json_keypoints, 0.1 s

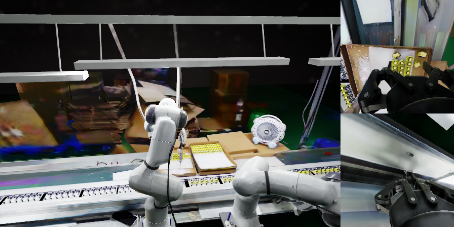R 229 -598 20, 54 27 -80, -44 90 1, 21. L 639 156 234, -1 0 -100, 100 1 -1, 88. Camera -672 244 1124, 91 -11 -40, -12 -99 0
{"right": {"points": [164.9, -630.7, 116.2, 238.2, -616.6, 20.1, 220.5, -580.0, 20.5]}, "left": {"points": [640.4, 156.5, 354.3, 693.7, 156.6, 233.9, 585.3, 155.9, 234.8]}}

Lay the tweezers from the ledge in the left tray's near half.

{"right": {"points": [168.2, -633.9, 108.3, 242.1, -620.3, 12.7, 225.2, -584.2, 13.0]}, "left": {"points": [640.3, 156.7, 354.3, 693.6, 156.8, 233.9, 585.2, 156.0, 234.7]}}
